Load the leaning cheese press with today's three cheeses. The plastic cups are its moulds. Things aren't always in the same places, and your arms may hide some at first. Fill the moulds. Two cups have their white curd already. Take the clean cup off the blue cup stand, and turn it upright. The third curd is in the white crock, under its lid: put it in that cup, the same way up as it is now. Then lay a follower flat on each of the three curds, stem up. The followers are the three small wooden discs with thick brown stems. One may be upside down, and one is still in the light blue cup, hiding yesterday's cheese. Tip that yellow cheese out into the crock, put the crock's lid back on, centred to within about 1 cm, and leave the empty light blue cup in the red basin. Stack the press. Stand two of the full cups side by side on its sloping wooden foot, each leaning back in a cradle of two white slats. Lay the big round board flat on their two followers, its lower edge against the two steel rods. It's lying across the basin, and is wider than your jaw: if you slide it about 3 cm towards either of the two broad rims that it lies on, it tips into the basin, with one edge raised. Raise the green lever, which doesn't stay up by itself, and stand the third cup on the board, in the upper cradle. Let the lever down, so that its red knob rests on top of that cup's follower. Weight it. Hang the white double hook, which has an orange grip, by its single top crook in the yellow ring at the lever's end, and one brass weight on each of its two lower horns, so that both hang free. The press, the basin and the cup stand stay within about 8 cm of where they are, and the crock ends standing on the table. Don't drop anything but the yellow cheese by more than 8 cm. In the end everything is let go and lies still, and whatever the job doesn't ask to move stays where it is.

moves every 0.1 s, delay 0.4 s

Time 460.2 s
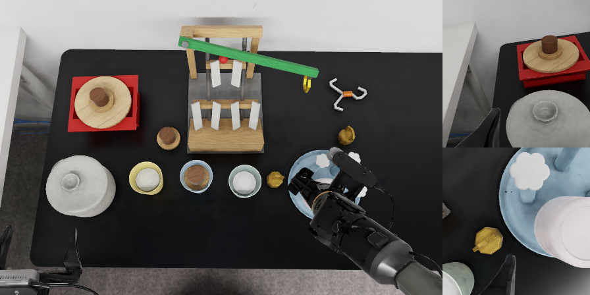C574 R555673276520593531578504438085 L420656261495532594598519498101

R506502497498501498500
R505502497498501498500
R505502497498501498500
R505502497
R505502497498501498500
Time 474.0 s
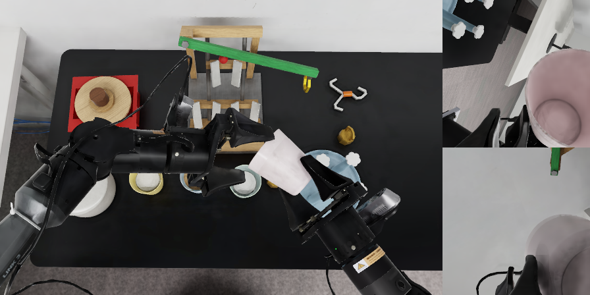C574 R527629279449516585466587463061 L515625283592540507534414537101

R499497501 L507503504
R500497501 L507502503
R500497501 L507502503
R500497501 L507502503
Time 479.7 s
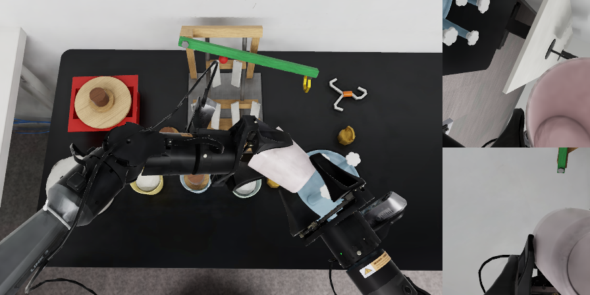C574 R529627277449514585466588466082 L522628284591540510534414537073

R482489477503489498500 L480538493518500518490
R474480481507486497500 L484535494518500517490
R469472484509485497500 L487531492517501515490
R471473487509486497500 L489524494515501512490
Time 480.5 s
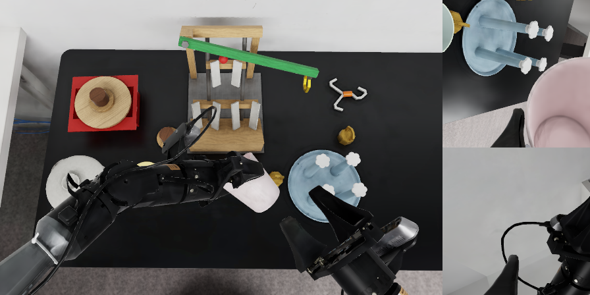C574 R525619264439510578473590467082 L511645279577561519558421516073

R480476501513490487500 L488526493517501514490
R485475507515491483500 L486532491520501516490
R490478509515493481500 L485535491521501517490
R498485512514495479500 L483535491521501517490
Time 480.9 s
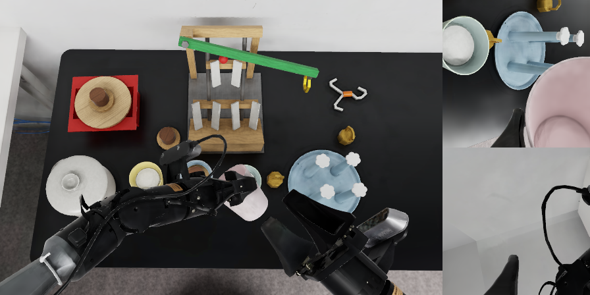C574 R517610262428506569483595475082 L508654276569567526569427504073

R503489515514497478500 L482536492521501517490
R502495509509498484500 L486526496514500513490
R506498510508499483500 L483527496513499513490
R512499513508501481500 L480530494514499514490
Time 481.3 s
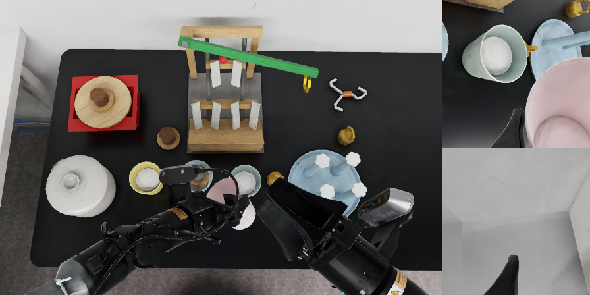C574 R514601266425507566500600490082 L503664272558572538580441489073

R510499510505501485500 L483524495512499512490
R514501511505502484500 L480524496513500513490
R518503514505503482500 L478526496515500514490
R526505517505505478500 L472530494518501517490
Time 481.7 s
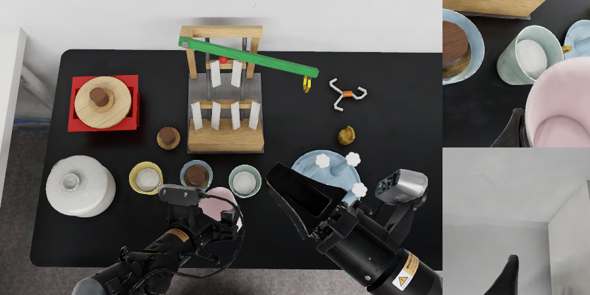C574 R517599272428513568520598502082 L499674270548573549587456479073

R529506517505505476500 L469529494519502518490
R533509515504505475500 L470526496519504517490
R534511514503505475500 L471525496519505516490
R536514512501505475500 L480515499513504510490
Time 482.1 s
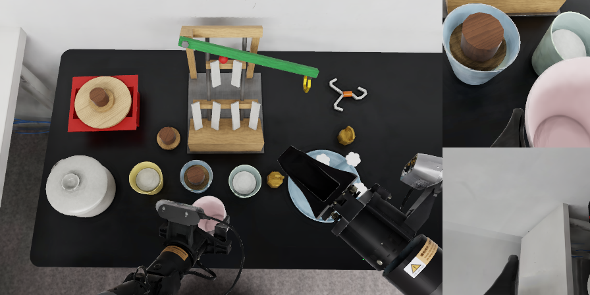C574 R522598276433520572535594507082 L494681268539572557592471473073

R538515510500506475500 L490505500508502504490
R539518507498505475500 L497499502504501500490
R540519505496505475500 L498498501503501500490
R527514502497503483500 L497498501
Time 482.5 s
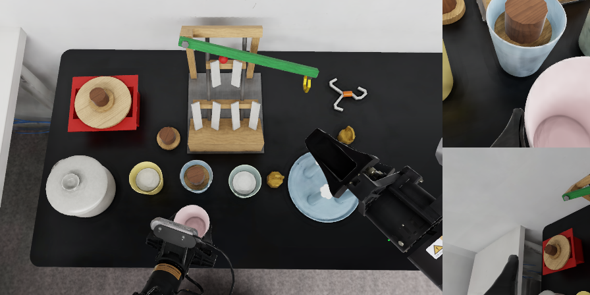C574 R533600282446531578558581508082 L484691265527568568594497466073

R527515500496502483500 L497498501
R530518499494503482500 L497499501
R525516498495502485500 L497499501
R526519496493502485500 L497498501
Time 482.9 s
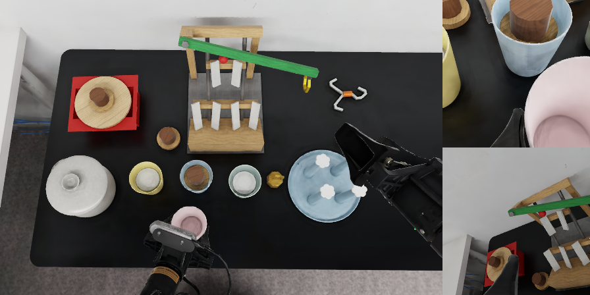C574 R549605286464545582579561501082 L482693265526565571593501464073

R529522494492501483500 L497498501
R525521494492501485500 L497498501
R525526491490500485500 L497498501
R527530488488500485500 L497498501
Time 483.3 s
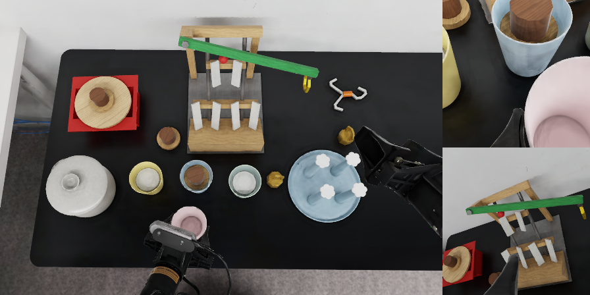C574 R558609286476554581589546495082 L482693265526565571593502464073

R523529488488500487500 L497498501
R522532485486499487500 L498499501
R521533484486498488500
R520533483486498489500
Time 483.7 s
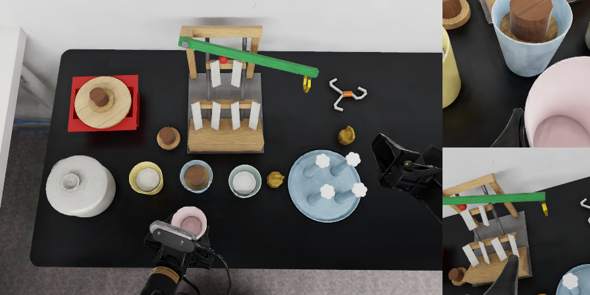C574 R566613285487560579594533491082 L482693265526565571593502464073

R516530483487498491500
R511525484489498493500
R508521486490498495500
R506518487492498496500
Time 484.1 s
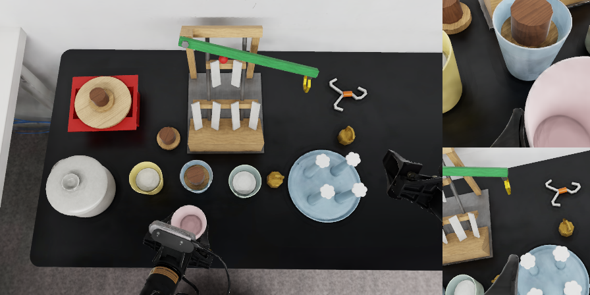C574 R574621281497570571598517487082 L482692266527564572593502464073

R504516489493498497500
R503514490494498498500
R503513491494499498500
R502512491494499498500
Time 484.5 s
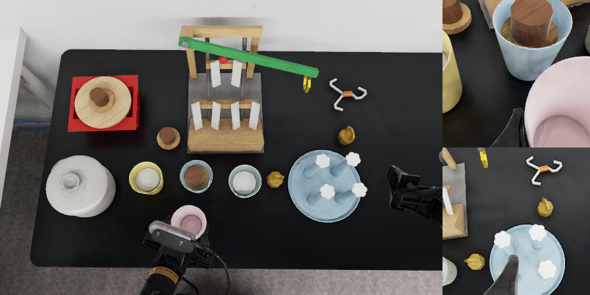C574 R579628277503577563599507487082 L482692266527564572593502464073

R502512490494499498500
R501511491495499499500
R500509493496499500500
R499506494497499500500
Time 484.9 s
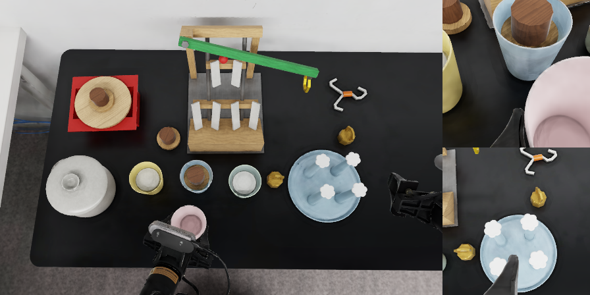C574 R581632275505580560599503488082 L482692266527564572593502464073

R498505495497499500500
R498505495497499501500
R498505495497499501500
R498504496497499501500
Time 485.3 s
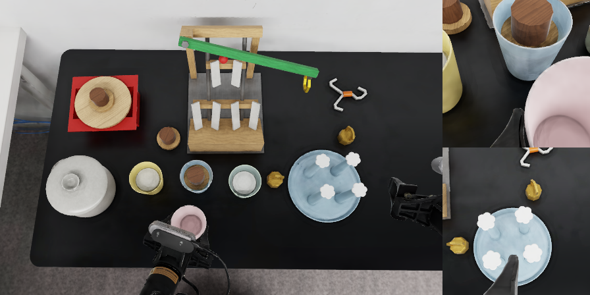C574 R582634274506582557599501488082 L482692266527564572593502464073

R497504496497499501500
R497504496
R497503496
R496503496
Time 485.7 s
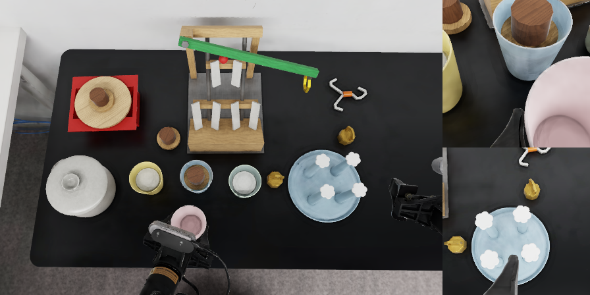C574 R582634274507582557599500488082 L482692266527564572593502464073

R496503496
R497503496
R497503496
R497503496
R496503496
R496503497
R496504496
R497503496
R497503496
R497503496
R497503497
R497503496
R496503496
R496503497
R497503497
R497503496 L499505499
R497503496 L498510498501499500490
R496503497 L498508498
R496503497 L499508499
R497503497 L499508500
R497503496 L500509500
R497503496 L500507500
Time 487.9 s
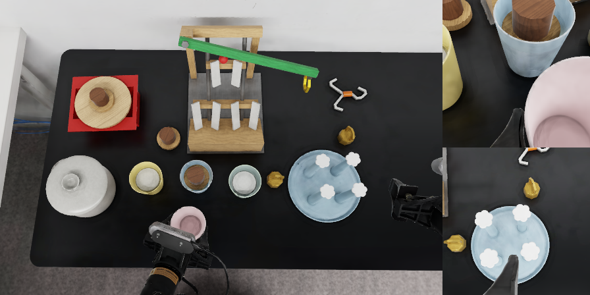C574 R582634274507582557599500488082 L482694266527564572593503464073

R496503497 L501506500
R496503497 L501507501
R497503496 L502508501
R497503496 L502506501
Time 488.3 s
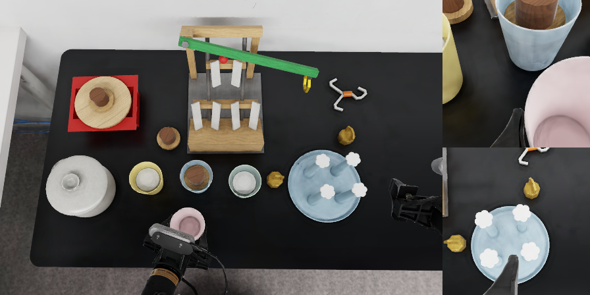C574 R582634274507582557599500488082 L481697265526563573593503464073

R497503497 L502502501
R497503497 L502500501
R496503496 L502499501
R496503496 L503499501
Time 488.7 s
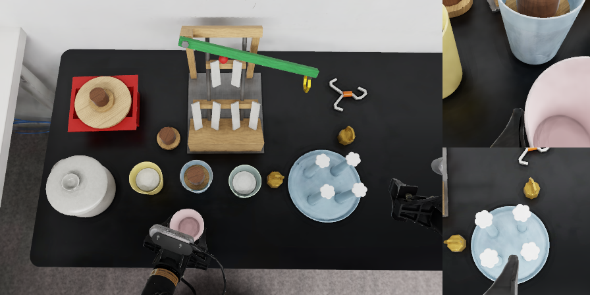C574 R582634274507582557599500488082 L480700265526564573593504464073

R497503497 L503499501
R497503497 L502499501
R497503496 L502499501
R496503496 L502499501
R496503497 L503499501
R496503497 L503499501
R497503496 L502499501
R497503496 L502499501
R497503496 L502499501
R497503497 L503499501
R497503497 L503499501
R497503497 L502499501
R496503496 L502499501
R496503496 L502499501
R497503497 L503499501
R497503497 L503499501
R496503497 L502499501
R496503496 L502499501
R497503496 L502499501
R497503496 L503499501
R497503497 L503499501
R496503497 L503499501501500499518
R496503497 L502499501501500499518
R497503496 L502499501501500499513
R497503496 L502500501
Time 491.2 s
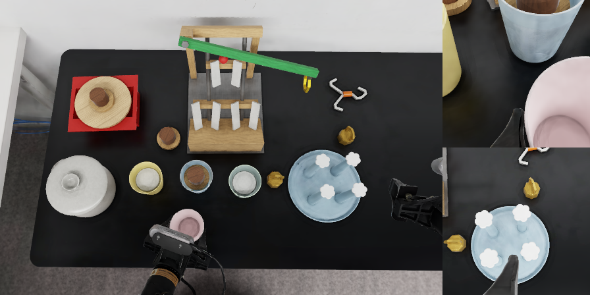C574 R582634274507582557599500488082 L480700265526564573593503464073

R497503496 L503500501
R496503497 L503500500
R496503497 L502500500
R497503496 L502500500
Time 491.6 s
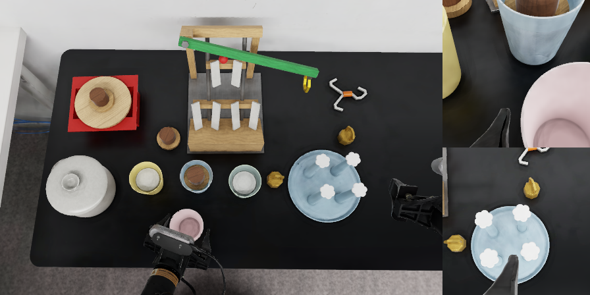C574 R582634274507582557599500488082 L481700265526563573593503464089

R497503496 L502500501
R497503497 L498490490
R496503497 L494481479
R496503496 L492475475497502498500
R497503497 L489474477493503498500
R497503496 L487479486488506497493
R497503496 L487484492484509498493
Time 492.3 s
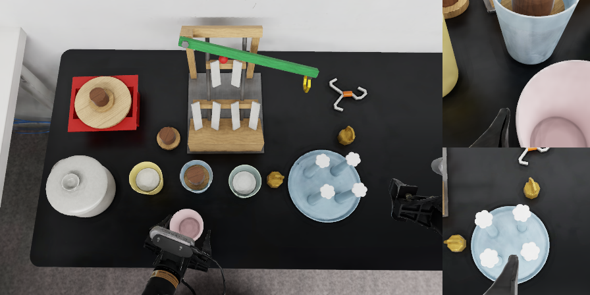C574 R582634274507582557599500488082 L481699263528562573593503462089

R497503497 L481492501482509501490
R497503497 L477497505481510504493
R496503497 L470501512481508509491
R496503496 L466502516483507512494
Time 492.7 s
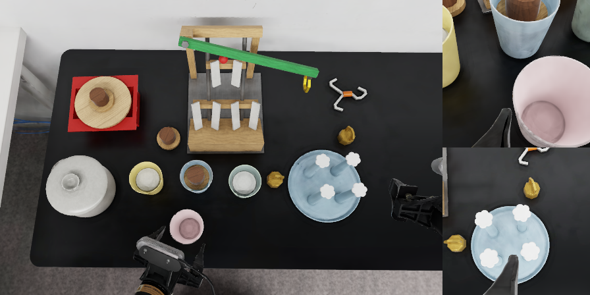C574 R582634274507582557599500488082 L478690257533566568591496459086

R497503496 L475501512488506511500
R497503496 L476498515490505510494
R497503497 L473496520490503511494
R496503497 L470495523490502511500
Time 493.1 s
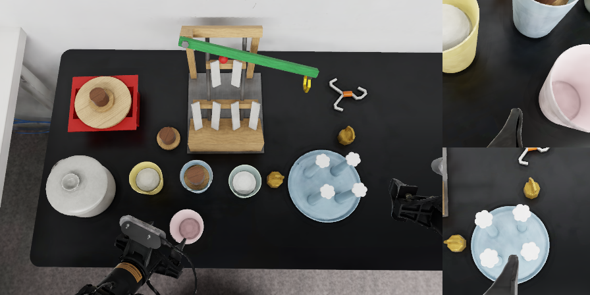C574 R582634274507582557599500488082 L469689260534580550589490455074

R496503497 L467493523490502511495
R497503497 L465491523491502511500
R497503496 L463489523490502510500
R497503496 L474492515493502507500
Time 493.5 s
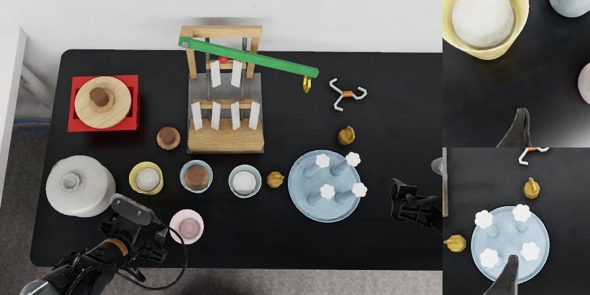C574 R582634274507582557599500488082 L460690265525589538588495453068

R496503497 L473492513492503507500
R497503497 L469491513491502507500
R497503497 L462489517489502508500
R497503496 L472491512492501506500
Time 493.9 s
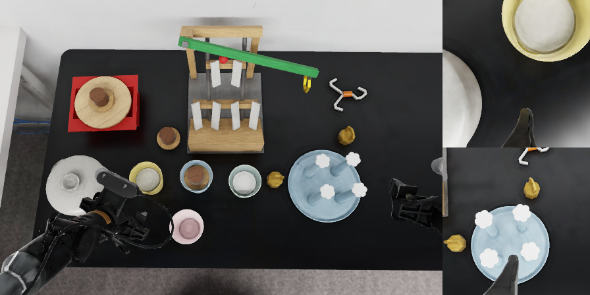C574 R582634274507582557599500488082 L449687273515594529588500453064

R496503496 L471490510492502505500
R496503497 L468488510491502505500
R496503497 L464486512490502505500
R497503496 L472489508491502504500
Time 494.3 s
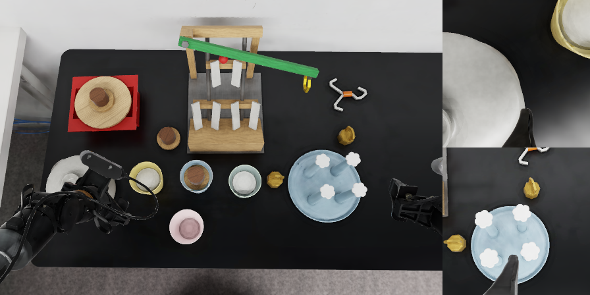C574 R582634274507582557599500488082 L439684278509597521588502452064

R497503496 L475491506492502503500
R497503497 L478492505493502503500
R497503497 L479492505494502502500
R497503497 L482492504495502502500
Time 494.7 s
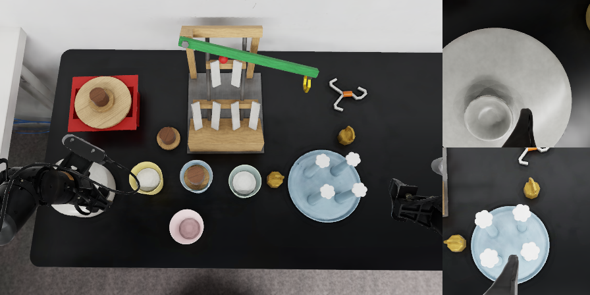C574 R582634274507582557599500488082 L430681283504599513587503451064

R497503496 L485494502495501501500
R497503496 L487494502495501501500
R496503497 L489495501496501501500
R496503497 L489495501496501501500
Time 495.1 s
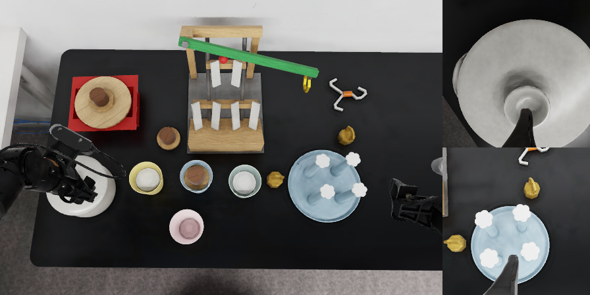C574 R582634274507582557599500488082 L423679285501600508586503449064

R497503497 L490495501497501501500
R497503496 L490495501497501500500
R497503496 L493495500
R496503497 L495496499
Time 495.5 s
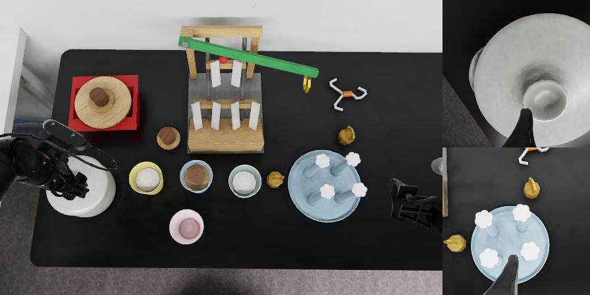C574 R582634274507582557599500488082 L420678287500600504586502448064

R496503497 L497497499
R497503497 L497497499
R497503496 L498497499
R497503496 L498497499
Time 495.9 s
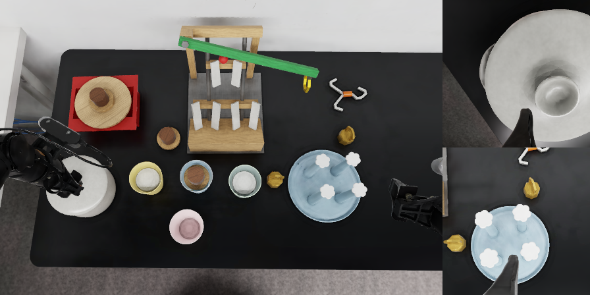C574 R582634274507582557599500488082 L418677287500600503585502448064

R496503497 L498497499
R496503497 L498497499
R497503497 L498497498
R497503496 L498498498
R497503496 L499499499
R496503497
R496503497
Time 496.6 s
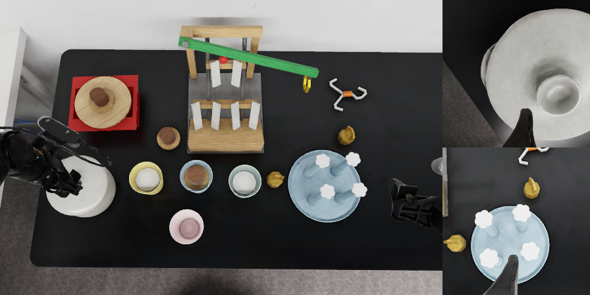C574 R582634274507582557599500488082 L417677287500600502585502447064

R497503497
R497503496
R497503496
R496503497
R496503497
R497503497
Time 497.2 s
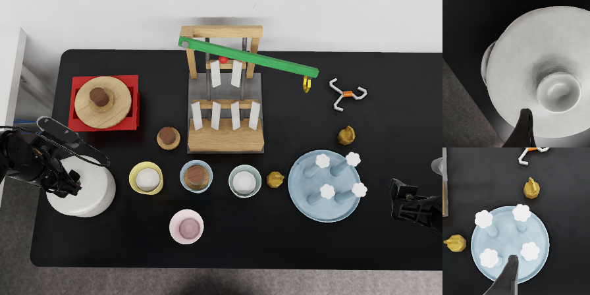C574 R582634274507582557599500488082 L417677287500600502585501447064

R497503496
R497503496
R496503497
R497503497
R497503497
R497503496
R496503497 L500509500
R496503497 L500518500
R497503497 L500516500
R497503496 L500518500
R497503496 L500517500
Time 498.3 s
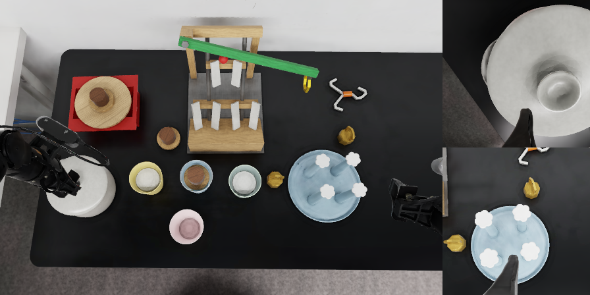C574 R582634274507582557599500488082 L417677287500600501585501447064

R496503497 L500516500
R496503497 L500515500
R497503497 L501513500
R497503496 L501512500
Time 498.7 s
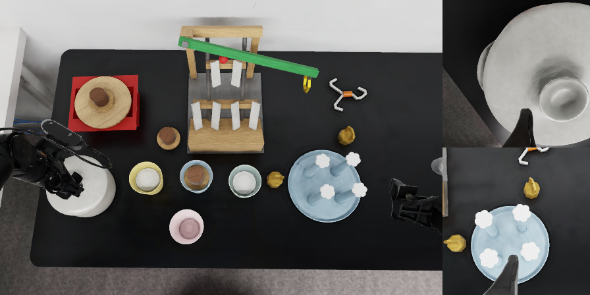C574 R582634274507582557599500488082 L417681287500600500585500447064

R497503496 L501510499
R496503497 L501510499
R496503497 L501510499
R497503497 L501511499
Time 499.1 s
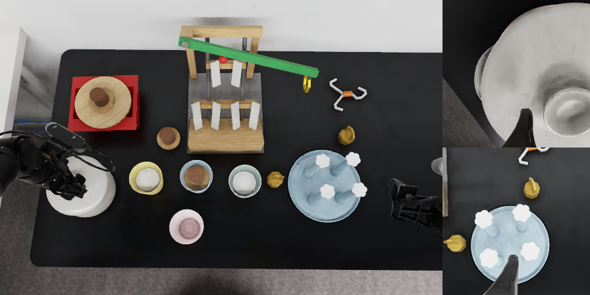C574 R582634274507582557599500488082 L416685287500600500585500447064

R497503496 L501508499
R497503496 L501505499
R496503497 L501503499
R496503497 L501502499
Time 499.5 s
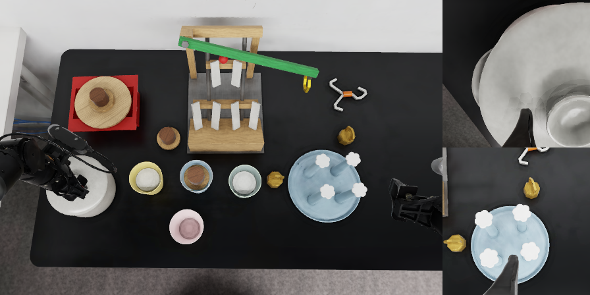C574 R582634274507582557599500488082 L416688287499600500585501447064

R497503497 L501502499
R497503496
R497503496
R496503497
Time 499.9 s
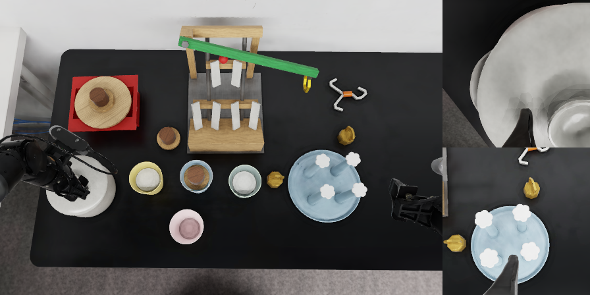C574 R582634274507582557599500488082 L416689287500600501585501447064

R496503497
R497503497
R497503496
R497503496
R497503497
R496503497
R496503497
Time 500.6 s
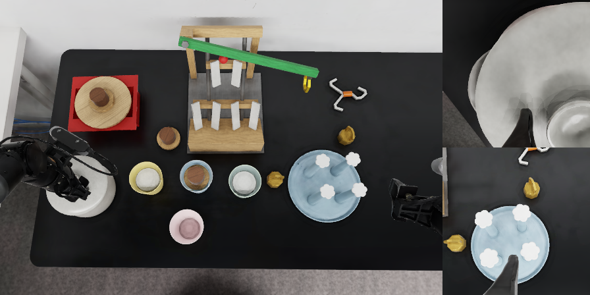C574 R582634274507582557599500488082 L416690287500600501585501447064

R497503496
R497503496
R497503497
R496503497
R496503497
R497503497
R497503496
R497503496
R496503497
R496503497
R497503497 L500500500499500500463
R497503496 L500500500499500500463
R497503496 L500500500499500500477
R496503497 L500500500499500500489
R496503497 L501500500499500500489
R497503497 L501500500500500500489
R497503496
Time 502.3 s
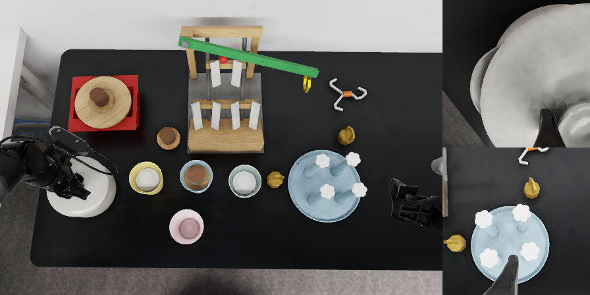C574 R582634274507582557599500488082 L416690287500600501585501447039

R497503496
R496503497 L502485498
R496503497 L505470496
R497503497 L515462487500500501490
R497503496 L525459480501501501490
R497503496 L531470474
R496503497 L532482469501501501490
R496503497 L532490468501501501490
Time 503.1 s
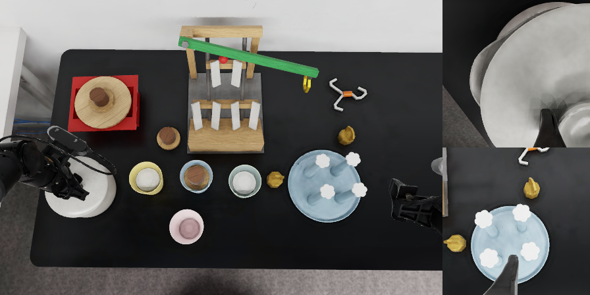C574 R582634274507582557599500488082 L417686286500600501585500448038

R497503497 L530497468
R497503496 L529502469
R497503497 L527505470501501500490
R496503497 L524513474
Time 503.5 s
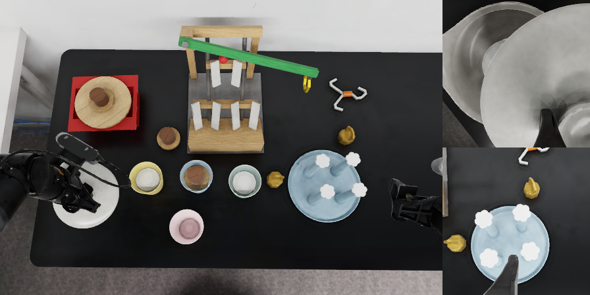C574 R582634274507582557599500488082 L428677278500600502585501447038

R496503497 L521521478
R497503497 L518524481502499499490
R497503496 L514530486
R497503496 L510536490501499500490
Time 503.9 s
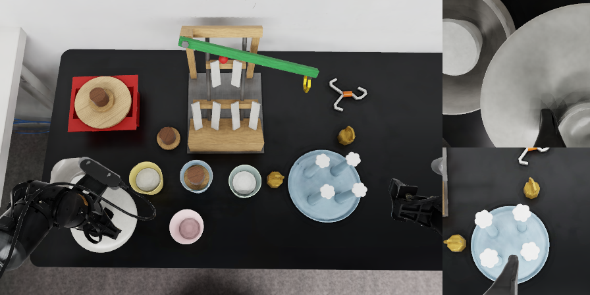C574 R582634274507582557599500488082 L437679266500600500584500446038

R496503497 L507538493500499500490
R496503497 L505525497
R497503497 L503522500
R497503496 L503521500
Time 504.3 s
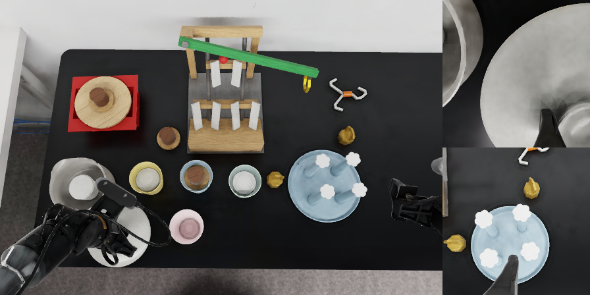C574 R582634274507582557599500488082 L443688259500600501584500446038

R497503496 L502521499
R496503497 L502518499
R496503497 L502514500
R497503497 L502512500
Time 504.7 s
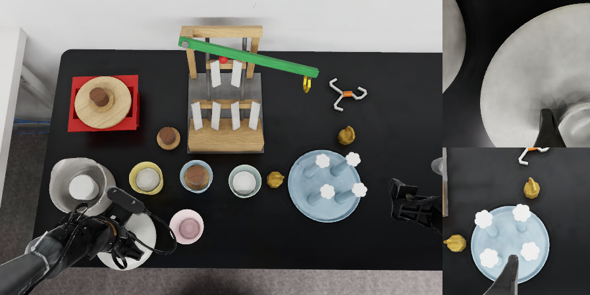C574 R582634274507582557599500488082 L443698258500600501584500446038

R497503496 L502510500
R497503496 L502509500
R496503497 L501509500
R497503497 L501509500
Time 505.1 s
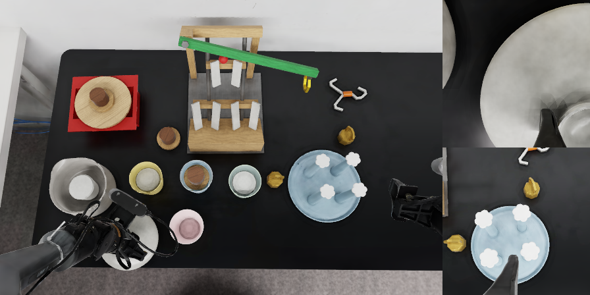C574 R582634274507582557599500488082 L444703257500600501585500447038

R497503497 L501507499
R497503497 L501504499
R496503497 L501502499
R496503497
